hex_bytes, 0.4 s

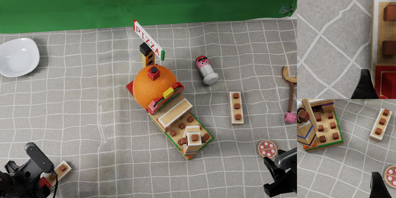R 280 756 169, -29 71 64, 91 0 41, 31. L -269 892 136, 18 96 19, 71 0 -71, 44. Camera 929, 0 92 38, 100 0 0

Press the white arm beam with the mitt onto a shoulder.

800800800800800800B0581B8096657F98237FD908
